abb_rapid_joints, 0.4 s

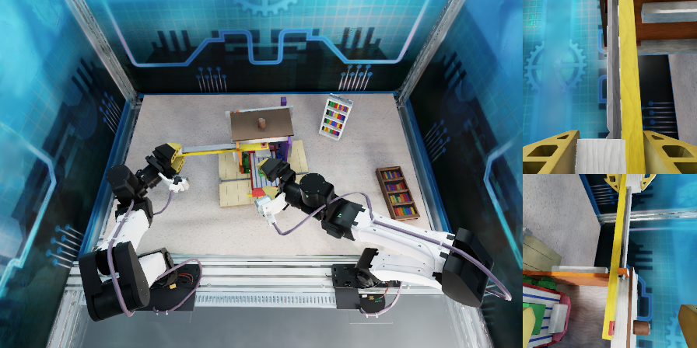R joints 56 62 36 13 4 -83, 221 3 243, 59 77 -24, 22 13 97, 92. L joints 17 63 19 44 56 91, 316 255 235, 77 -63 0, 1 2 -100, 38. Camera -152 -7 942, 48 2 -88, 0 -100 -2
T_ROB_R: MoveAbsJ [55.6,62.4,35.8,12.5,3.5,-83.3], vmax, fine, tool0;
T_ROB_R: g_MoveTo 91.9;
T_ROB_L: MoveAbsJ [17.3,63.0,19.4,44.0,56.3,91.4], vmax, fine, tool0;
T_ROB_L: g_MoveTo 38.3;

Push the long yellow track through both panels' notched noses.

T_ROB_R: g_MoveTo 93.0;
T_ROB_L: MoveAbsJ [8.2,62.1,18.9,43.2,46.3,91.1], vmax, fine, tool0;
T_ROB_L: g_MoveTo 0.0;
